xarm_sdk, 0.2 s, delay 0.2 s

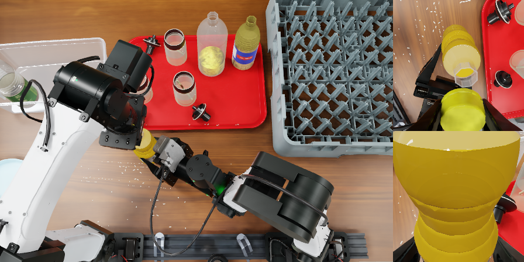R 232 131 80, 51 83 -25, 85 -52 1, 59. L 232 144 240, 8 -4 -100, 98 -15 9, 32. Camera 18 5 889, 31 1 -95, -1 -100 -2
right.set_servo_cartesian([232.3, 130.9, 79.5, 178.2, -75.6, 60.3])
right.set_gripper_position(530)
left.set_servo_cartesian([231.5, 144.4, 240.5, 174.9, 1.3, 81.3])
left.set_gripper_position(287)

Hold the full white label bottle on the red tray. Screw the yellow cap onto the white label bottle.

right.set_servo_cartesian([232.3, 131.0, 76.7, 178.2, -75.5, 60.3])
right.set_gripper_position(165)
left.set_servo_cartesian([232.5, 119.1, 228.2, 179.9, 0.4, 85.9])
left.set_gripper_position(0)
